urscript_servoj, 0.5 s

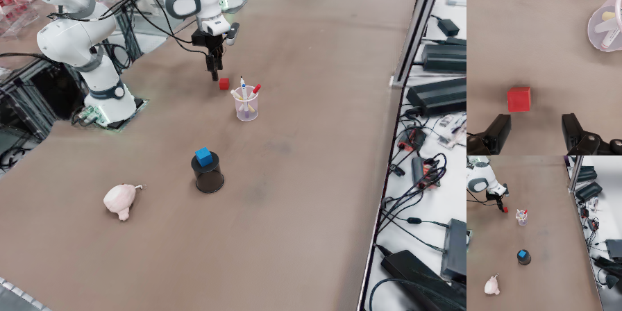R joints -13 -3 51 -152 0 149 24, 336 251 84, 1 -4 -100, 26 -97 4, 61. Camera 902 -625 751, -36 57 -74, 90 43 -11
servoj([-0.2315, -0.0454, 0.8918, -2.6493, -0.0077, 2.6015, 0.4240])
rq_move(14)

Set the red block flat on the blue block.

servoj([-0.2188, 0.0367, 0.8981, -2.5987, -0.0545, 2.6105, 0.5044])
rq_move(17)
